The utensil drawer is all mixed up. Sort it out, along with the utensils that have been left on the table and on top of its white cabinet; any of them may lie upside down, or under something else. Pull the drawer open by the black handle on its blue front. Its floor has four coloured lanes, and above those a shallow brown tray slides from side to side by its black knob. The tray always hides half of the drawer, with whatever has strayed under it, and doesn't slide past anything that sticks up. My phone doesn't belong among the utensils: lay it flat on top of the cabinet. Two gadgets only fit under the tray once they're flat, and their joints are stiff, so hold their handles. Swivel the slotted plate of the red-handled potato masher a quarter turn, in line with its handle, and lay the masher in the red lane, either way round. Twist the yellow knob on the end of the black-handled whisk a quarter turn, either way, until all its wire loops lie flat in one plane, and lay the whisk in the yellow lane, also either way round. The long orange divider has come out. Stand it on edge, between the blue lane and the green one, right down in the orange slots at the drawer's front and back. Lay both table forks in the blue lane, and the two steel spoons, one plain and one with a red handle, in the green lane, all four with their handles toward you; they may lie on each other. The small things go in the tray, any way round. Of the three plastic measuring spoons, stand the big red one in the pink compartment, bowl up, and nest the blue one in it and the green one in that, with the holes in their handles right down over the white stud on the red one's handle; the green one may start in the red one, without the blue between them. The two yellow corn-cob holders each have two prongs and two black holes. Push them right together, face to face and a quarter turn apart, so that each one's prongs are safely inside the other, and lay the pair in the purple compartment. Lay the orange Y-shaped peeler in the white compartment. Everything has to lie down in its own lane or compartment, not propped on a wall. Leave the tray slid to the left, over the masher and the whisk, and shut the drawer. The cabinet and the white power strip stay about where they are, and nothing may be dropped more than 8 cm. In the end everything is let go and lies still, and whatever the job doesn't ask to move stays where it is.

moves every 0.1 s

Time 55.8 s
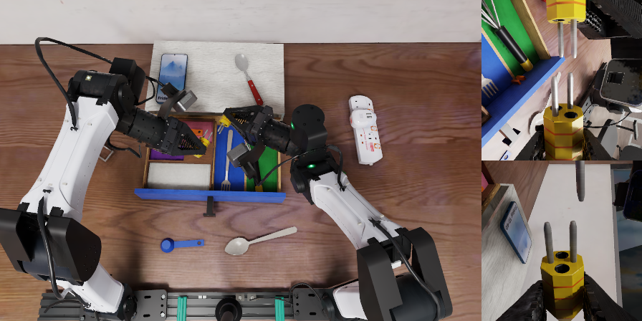C572 R493660330415517550482402503022 L481661308579559484551422463022

R496499496503498499490 L506505495496500498490
R496497497503499500490 L505504497497500499490
R496497497503499500490 L503503498
R496497497 L502501499
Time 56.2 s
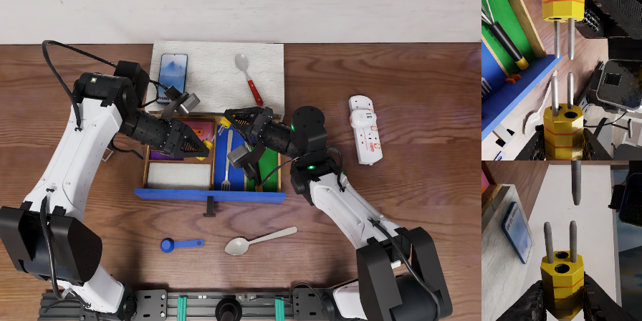C572 R493661330415516550482402502022 L482661307580558483550420465022

R496496498
R496496498
R498496499
R499497500
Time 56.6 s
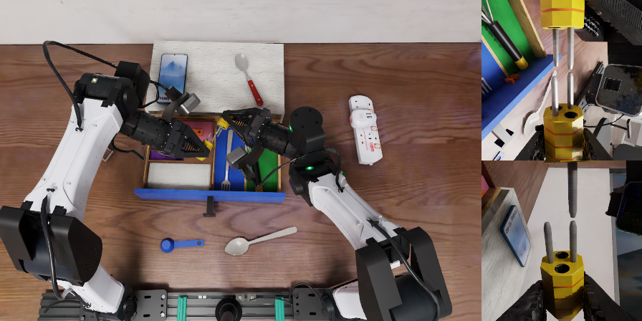C572 R492661329414516549482402501022 L482662307580557483550420466022

R500497501
R500498501
R500498501
R500498501
R501498501
R501498501
R501498501
R500498500
R500498500
R500498500
hold
R500498500
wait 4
R497497498500499500490
R494497496500498500490
R491497493
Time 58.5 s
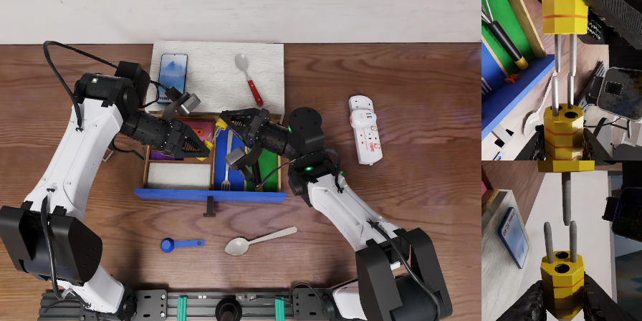C572 R490660328414515548482402499022 L482662307580557482550420466022

R491498492499498501490
R493499493
R496501495
R498503497
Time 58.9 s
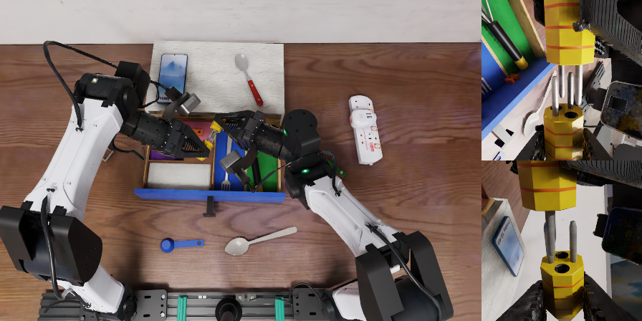C572 R488658326412514546483402498022 L482662307580557482550420466022

R500504497
R501505498497501500490
R501505498497501500490
R501506498497501500490
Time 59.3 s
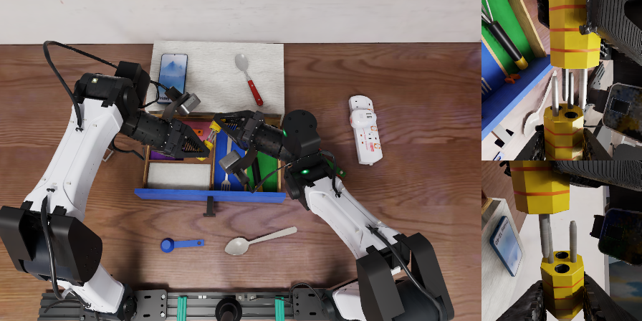C572 R488658326413514546483402497022 L482662307580557482550420466022

R501507498497501500490
R501506499
R500503500
hold
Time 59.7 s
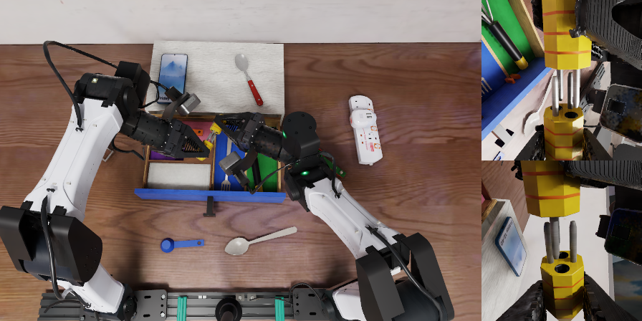C572 R488659325413515547483402499022 L482662307580558482550420466022

hold
R500502499
R500503498
R499503497
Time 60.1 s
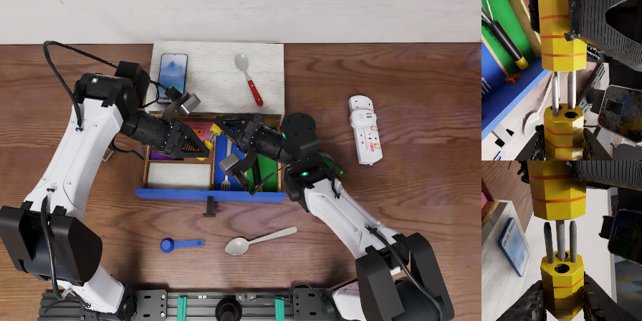C572 R488660325413516547482402500022 L482662307580558482550420466022

R499501497
R499500498
R499499498
R499499498
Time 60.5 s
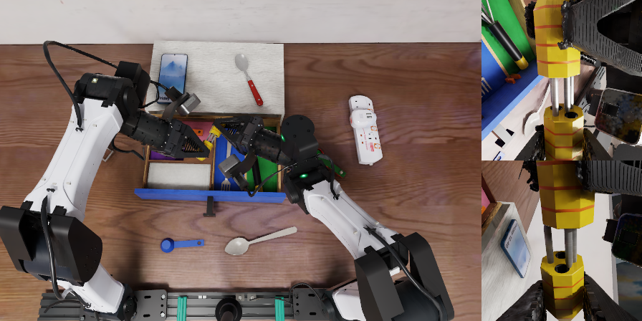C572 R487661324413516547482402501022 L482662307580558482550420466022

R499498497
R499498497500501500490
R499498497
R498498497
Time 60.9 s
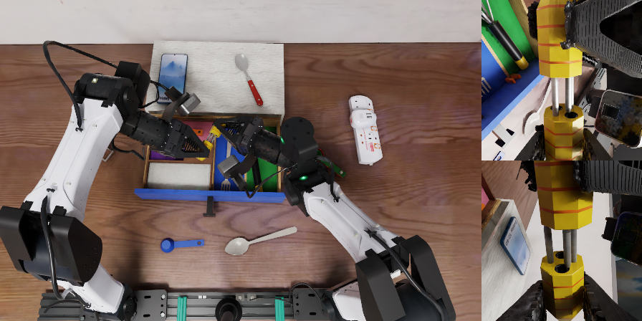C572 R488660324414516549482402501022 L482662307580558483550420466022

R498500497
R498500497
R498500497
R498500497
R498500497
R498500497
R498500497
R498500497
R498500497
R498500497
R498500498
R498500498
R499500498
R499500498
R498500498
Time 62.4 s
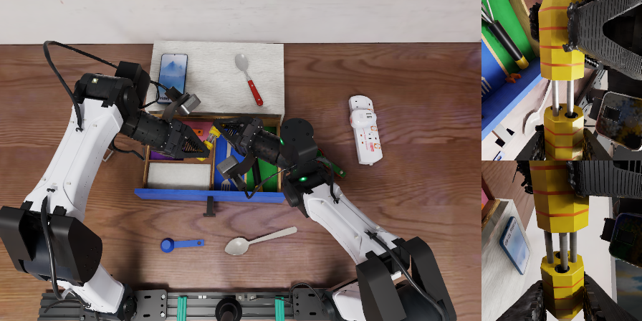C572 R487660324414516549482402501022 L482662307580558482550421466022

hold
R503501502
R505501505
R505501506
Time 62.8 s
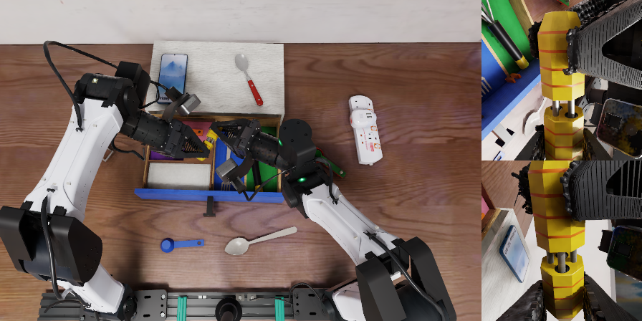C572 R486660322413515546483402500022 L482662307580558482550421466022

R505501506
R504501505
R503501504
R502501504
R502501503
R502501503
R501500503
R500502499
R499503495
R498503493501502501490
R498502493
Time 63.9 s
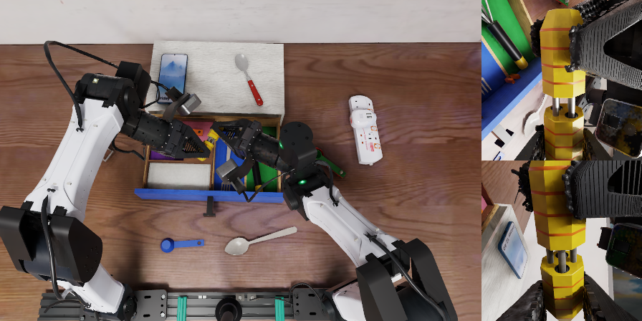C572 R487660322414514549483401499022 L483662307580558482550420465022

R497503492500502500490
R496503491
R496503491499500500490
R495503492
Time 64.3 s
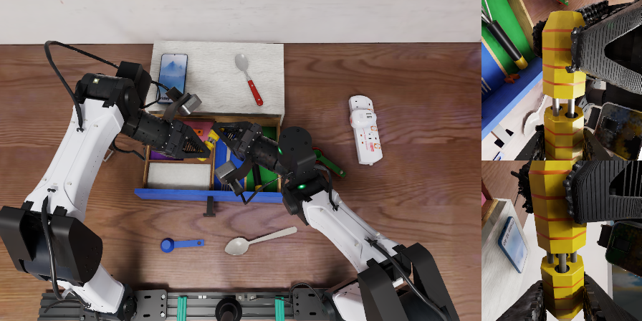C572 R487660322416514552483401499022 L483662307580558482550420465022

R495503492
R495503492
R495503492
R495503492
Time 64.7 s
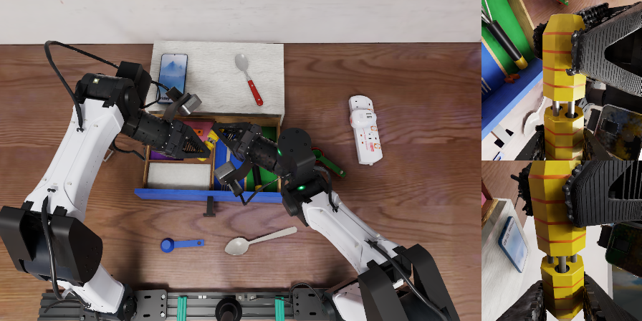C572 R487660321416514552483401499022 L483662307580558482550420465022

R495503493
R496503495
R498502497
R498502498
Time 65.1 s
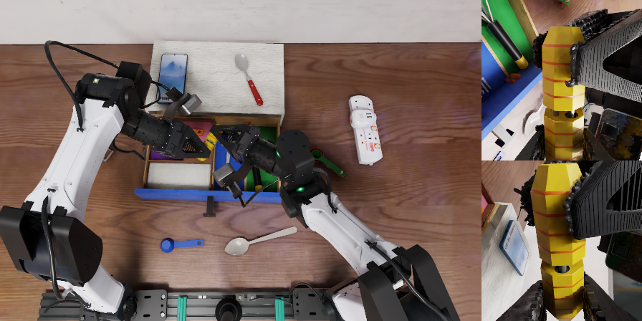C572 R486660320416514552483401499022 L483662307579558482550421465022

R499501498
R499501498
hold
hold
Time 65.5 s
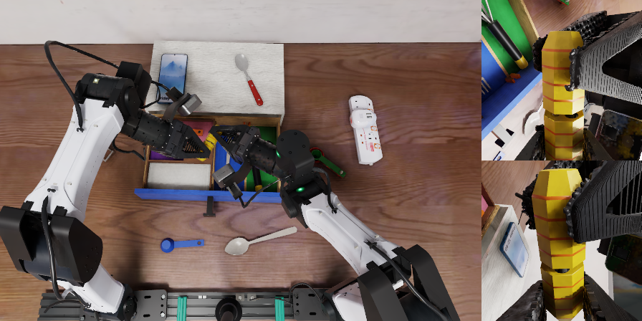C572 R486660320415514551483401499022 L483662307580558482550421465022

hold
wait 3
R500501500
R499501498
R498501497500500501490
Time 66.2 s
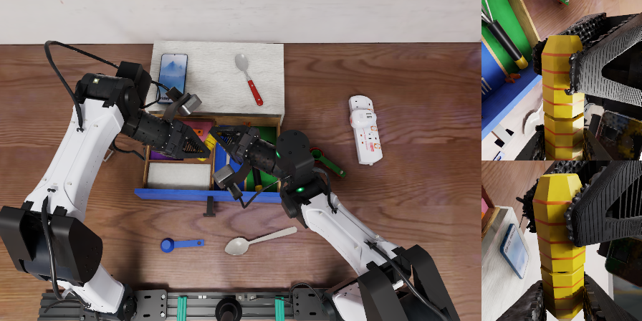C572 R486660320415514550483401499022 L483662307580558482550421465022

R498501496
R499501498
R498501498
R498501498
R498501498
R498501498
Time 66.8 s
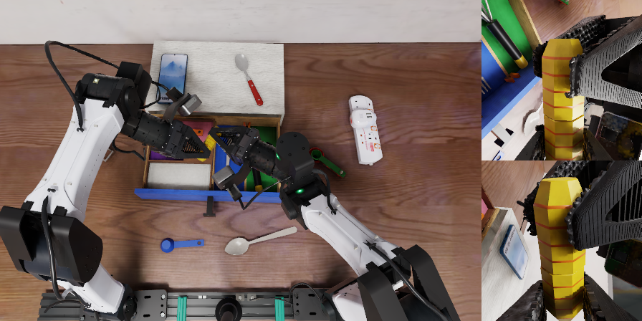C572 R485660319415513550484401499022 L483662307579558482550421466021

R498501498
R498501498
R498501498
R499501498
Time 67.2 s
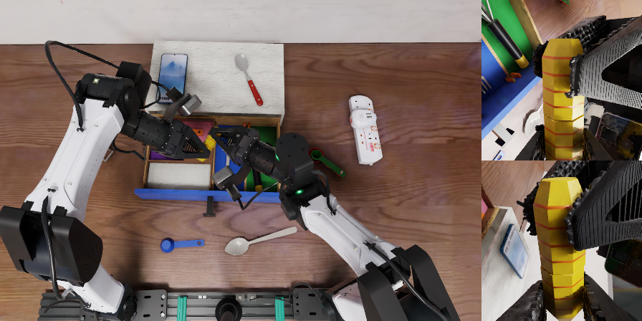C572 R485661319415513551484401499022 L483662307579558482550421465021

R499501498
R499500498
R499499498500498500517
R499498498500498500517
R500491496502498501513
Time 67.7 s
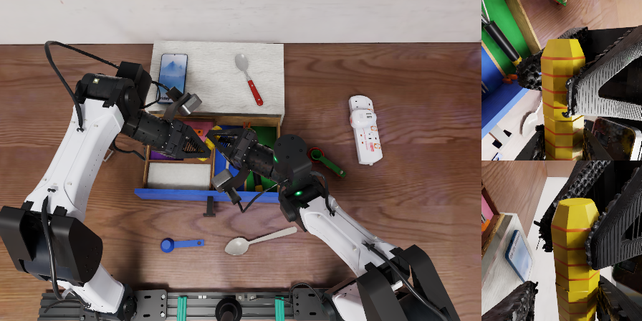C572 R484662317414515549484401501037 L483661307580557482549420466021

R505480501505501502500 L499502501
R509477499506501503500 L498502501
R514475499507502503500 L498503500
R523472498506504504500 L498503501
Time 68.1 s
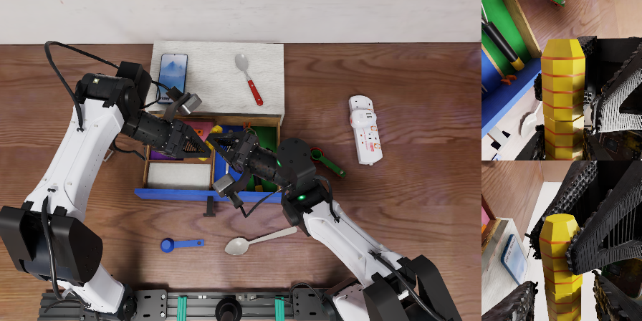C572 R485659314413513547485401498037 L483661307581556482548420466021

R531468499506507505500 L497504501
R536471503497513506500 L494509505505504503490
R538477508488518506500 L490514510509507505490
R537500516472524504500 L481523513513513509490
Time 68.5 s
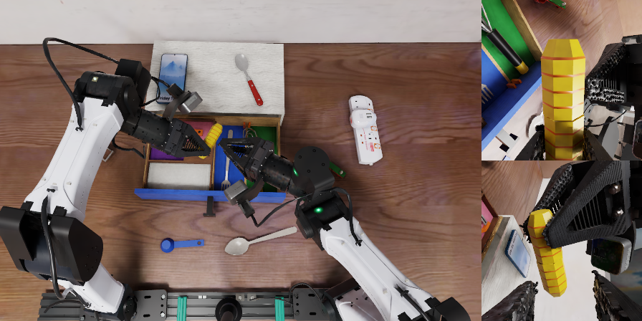C572 R493656309415517551486401510037 L483661308579558483548423458021

R538518524460530502500 L472534514515517512490
R538520528456534501500 L463541513519523515490
R539506530458536502500 L458543511521528517490
R539501530460538502500 L456541511524532518490
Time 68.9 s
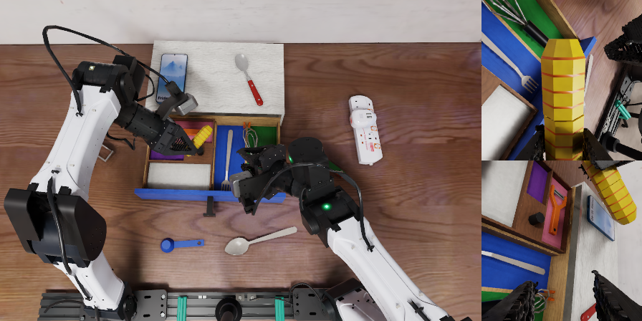C572 R502672308433555550489426566037 L473670312567571480545439435021

R539507529459538501500 L454540510525533518490
R539511524458537500500 L453538509525534519490
R539512521459536499500 L452536510525534519490
R535507515464532498500 L452541510524533519490
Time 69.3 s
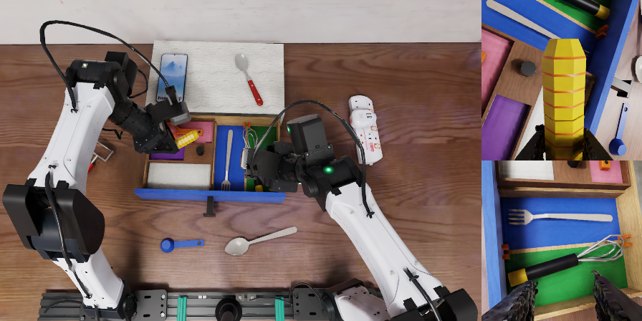C572 R512681307450581532509468594037 L463677316552584485531465412021

R532505509469528497500 L452545508521532518490
R525498508479521497500 L457542508518528517490
R519494511488516497500 L463536511517525515490
R513490516497511499500 L473526508513519512490
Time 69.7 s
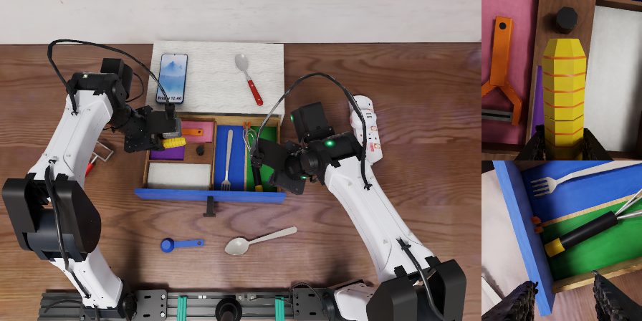C572 R519685302460591509529503596037 L451691324535594496505494400021

R510490519502508499500 L479519504509513509490
R509490520504506499500 L485511499504507507490
R509490520504505499500 L489506495501503505490
R509490520504505499500 L491503494499501504490
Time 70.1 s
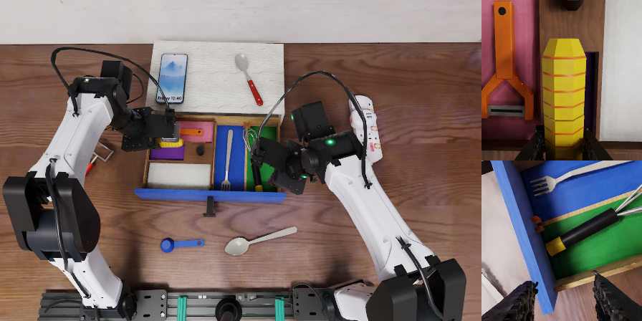C572 R519685303460591509531504595037 L449694326531595500497501400021

R509490519504505499500 L492503493499501503490
R507493515504504499500 L492503494499500503490
R505496509502502499500 L492502494499500503490
R502498505 L493502495
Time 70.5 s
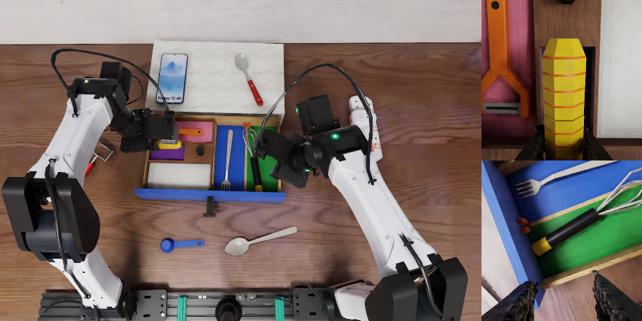C572 R521683307461591513534501594037 L448695325529596499496500400021

R501499504 L496501497
L498500498
hold
hold
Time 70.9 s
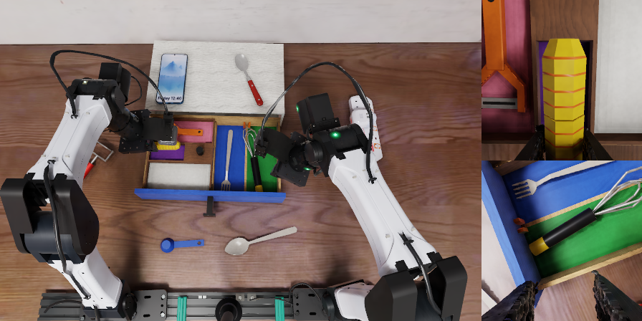C572 R521683307461591514535501594037 L447695324528596499496500400021

hold
L500507496498500503490
L499514493497500505490
L499520495497500507490
L500522499499499508490
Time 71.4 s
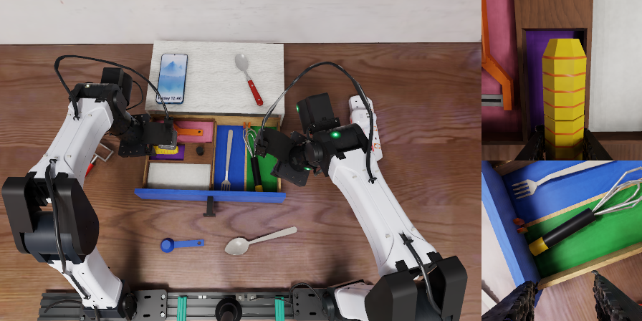C572 R521683307461591514535501594037 L445699323523597498496499400021

L502522502500499507490
L505523501499499506490
L505519501499499504490
L505518502499499503490
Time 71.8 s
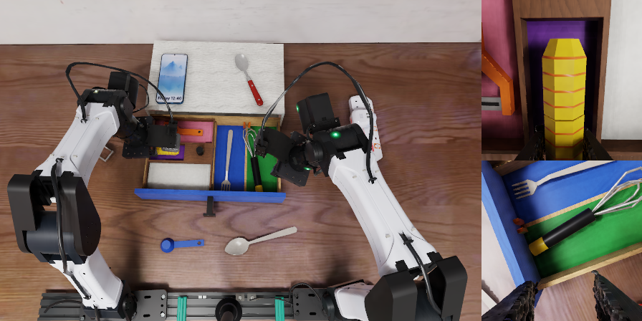C572 R521683307461591514535501594037 L445703324518598501496502400022

L505516501
L505514500
L506513499497499501490
L506513498497499501490
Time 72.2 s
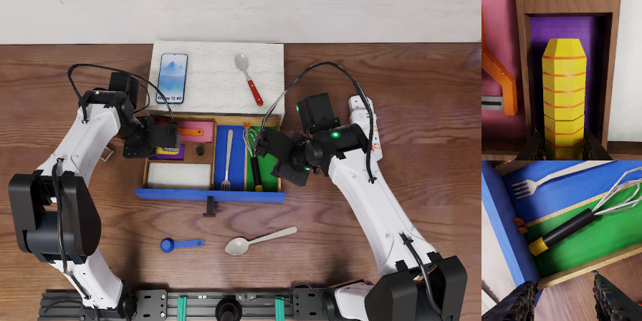C572 R521683307461591514535501594037 L444704325517598502496503400022

L506512498497499500490
L506512498497499500490
L506511499497499500490
L505510498497499500490
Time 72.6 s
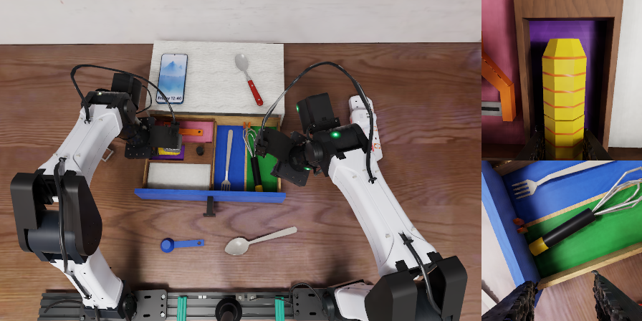C572 R521683307461591514535501594037 L445705324517599502497502400022

L503509498
L501505499
L501502500
hold
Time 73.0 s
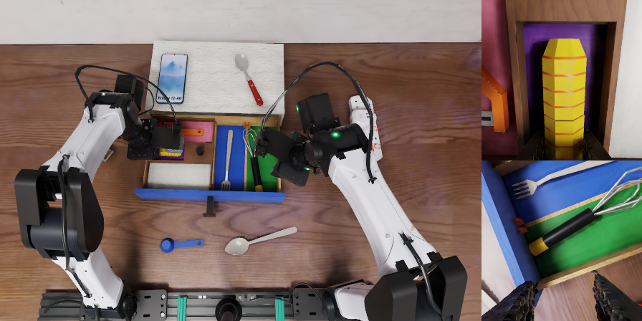C572 R521683307461591514535501594037 L446706324517599500498501400022

hold
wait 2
L500496502501501500514
L500492503502501500507
L500487507504501500505
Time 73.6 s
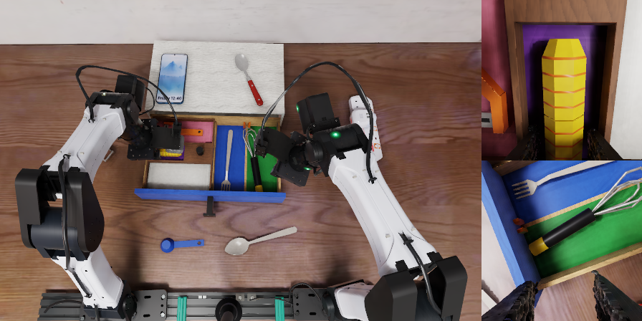C572 R521683307461591514535501594037 L446707324517599500498500400030

L501482512506500500500
L502472513506501500500
L503463513505501500500
L510463515503501500500
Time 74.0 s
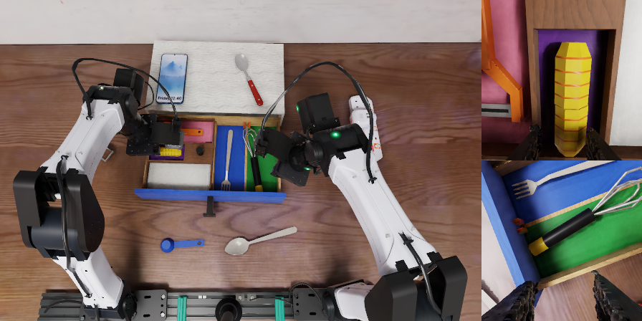C572 R521683307461591514535501594037 L446702325517599501497501400029

L516466517502501500500
L528478527
L536490535501501499500
L536493533
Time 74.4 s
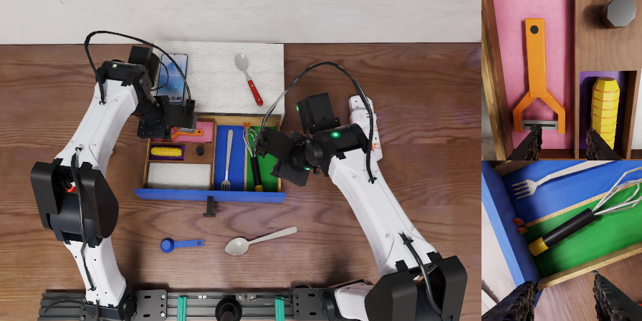C572 R521683307461591514535501594037 L456695335517599501494502400029

L531491526500500500500
L520487516
L511487511501499500500
L503490505
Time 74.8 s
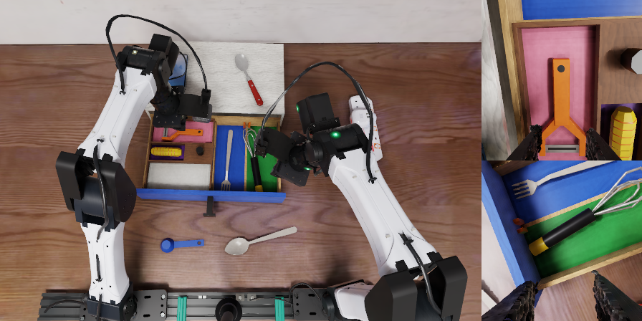C572 R521683307461591514535501594037 L464693339517599499493500400029

L500494505
L499496504
L499496503
L499496503
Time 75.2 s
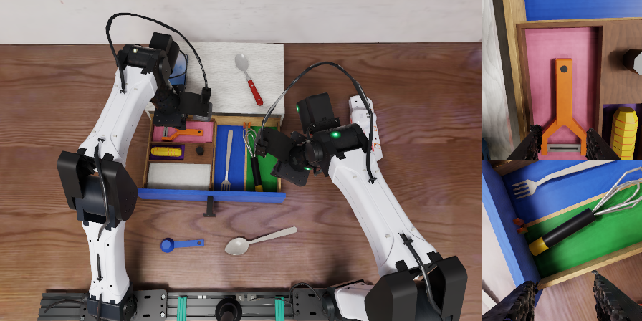C572 R521683307461591514535501594037 L464693339517599499494500400029

L499495503
L499496502
L499498501
hold
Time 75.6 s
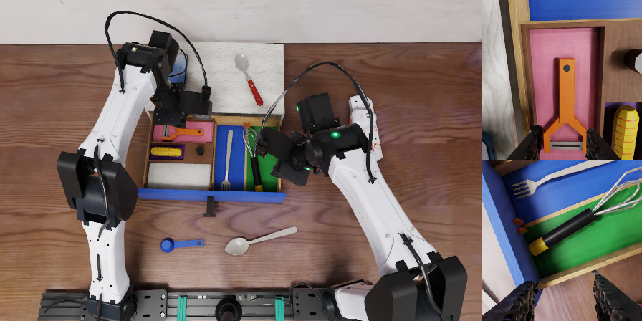C572 R521683307461591514535501594037 L464692340517599500494501400029

hold
L499511494497499500509
L500522487495498501509
L500533487495498501505
L502533492
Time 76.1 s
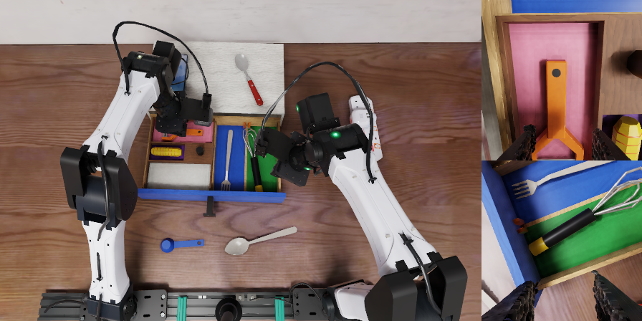C572 R521683307461591514535501594037 L463700338516599496496496400037

L503523499501499499500
L504519500502500499500
L503513499502500499500
L503509498
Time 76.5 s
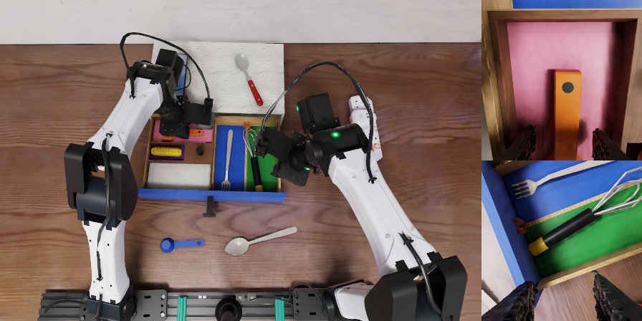C572 R521683307461591514535501594037 L464706340517599499496500400037

L502503497
L502501496
L502501496
L502501496
L502501496
L502501496
